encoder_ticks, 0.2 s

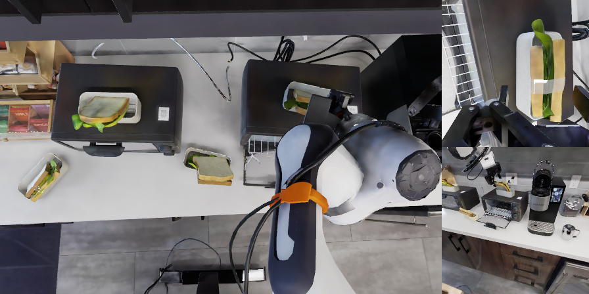R joints -8 11 -16 -109 31 147 55, 674 -254 323, 53 3 -85, 83 -20 52, 75. Camera 452 9 963, 21 -3 -98, 0 -100 3
1958,2179,1866,804,2403,3722,2675,75

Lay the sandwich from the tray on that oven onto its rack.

1948,2245,1886,846,2453,3763,2631,74
